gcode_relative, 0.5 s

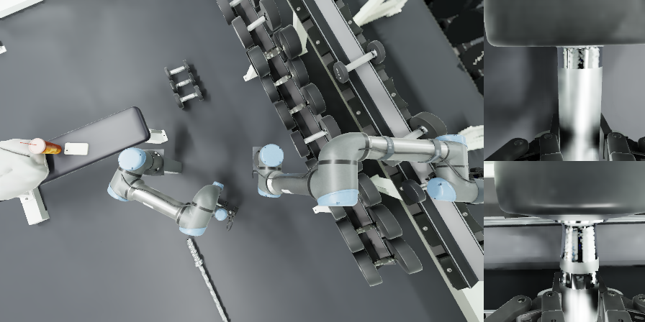R -155 -1047 808, 11 -23 -97, -91 -42 0, 30. L -341 -49 49, 0 2 -100, -89 46 0, 34. Camera -127 -185 1708, 10 -1 -99, -3 -100 1

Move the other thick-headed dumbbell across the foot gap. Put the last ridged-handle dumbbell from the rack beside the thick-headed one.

T1 G91 G1 X-2.6 Y5.5 Z34.4 A0.0 B0.0 C0.0 S0.0
T2 G91 G1 X0.1 Y0.1 Z4.1 A0.0 B0.0 C0.0 S0.3
